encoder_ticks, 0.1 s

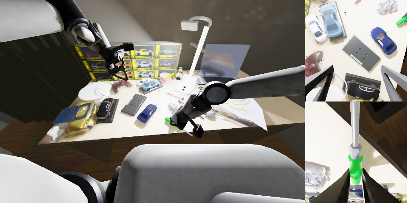R joints -91 58 -101 -134 -84 -38 -23, 300 -46 18, 22 27 -94, -77 64 1, 20. L joints -87 72 -64 -109 40 41 -68, 468 201 204, 12 -41 -91, -95 -31 1, 89. Torso joints 440. Base. Camera 65 61 419, 70 0 -72, 0 -100 0
1015,2702,901,523,1093,1611,1784,20,1061,2869,1320,809,2502,2516,1277,89,440,0,0,2048

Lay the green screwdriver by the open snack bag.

991,2705,908,514,1128,1597,1784,12,1061,2869,1320,809,2502,2516,1277,89,440,0,0,2048
